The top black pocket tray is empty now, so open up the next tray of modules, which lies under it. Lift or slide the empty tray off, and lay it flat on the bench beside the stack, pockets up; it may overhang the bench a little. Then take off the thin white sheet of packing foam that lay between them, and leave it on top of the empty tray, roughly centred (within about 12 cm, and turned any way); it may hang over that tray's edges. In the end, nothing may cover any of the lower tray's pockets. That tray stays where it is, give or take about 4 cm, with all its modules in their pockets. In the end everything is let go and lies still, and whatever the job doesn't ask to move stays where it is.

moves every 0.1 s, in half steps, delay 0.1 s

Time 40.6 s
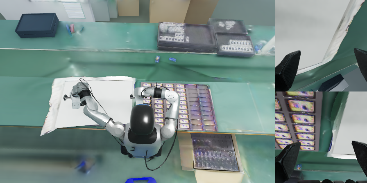C564 R503747359500597526400501497082e547697336 L388746356446584507419450470082e437700322

hold
hold
hold
hold
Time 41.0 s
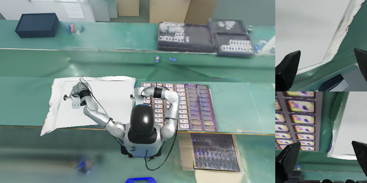C564 R503747359500597526400501497082e547697336 L388746356446584507419450470082e437700322

hold
hold
hold
hold
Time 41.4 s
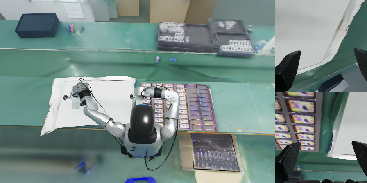C564 R503747359500597526400501498082e547697336 L388746356446584507419450470082e437700322

done
